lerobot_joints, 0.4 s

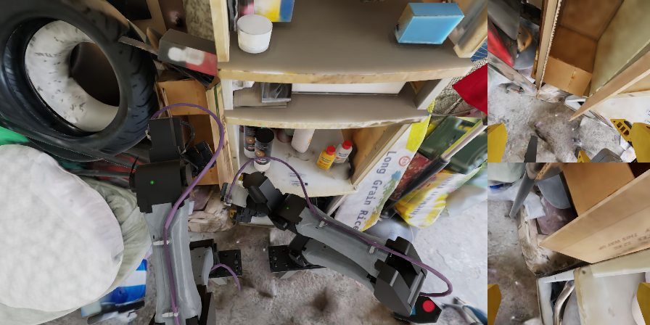R joints 46 47 25 -21 -1 -32, 185 41 617, 51 54 -67, 86 -33 39, 93. L joints 3 55 83 -80 0 -20, 202 160 817, 61 3 -79, 32 -93 21, 84. Camera -127 35 1349, 51 -3 -86, -8 -100 -2
{"right_j1.pos": 45.7, "right_j2.pos": 46.7, "right_j3.pos": 25.1, "right_j4.pos": -20.7, "right_j5.pos": -0.7, "right_j6.pos": -32.3, "right_grip.pos": 100, "left_j1.pos": 3.4, "left_j2.pos": 54.9, "left_j3.pos": 83.1, "left_j4.pos": -80.5, "left_j5.pos": 0.3, "left_j6.pos": -19.6, "left_grip.pos": 91}

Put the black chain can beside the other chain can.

{"done": true}
